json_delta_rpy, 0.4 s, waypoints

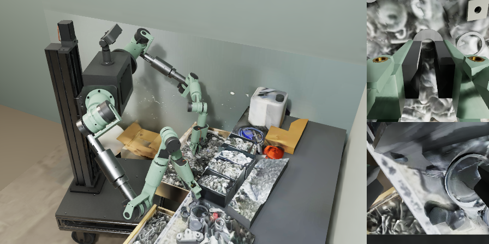R 416 -449 56, 31 2 -95, 60 -78 18, 75. L 389 113 -172, -13 6 -99, -76 -64 6, 11. Camera 494 -1559 1190, -9 82 -56, 99 11 0

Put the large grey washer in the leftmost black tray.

{"right": {"position": {"x": -0.2, "y": -0.1, "z": -0.1}}, "left": {"position": {"x": 13.7, "y": -13.6, "z": 150.7}, "rotation": {"roll": -10.4, "pitch": -8.9, "yaw": 8.5}, "grip": 0.11}}
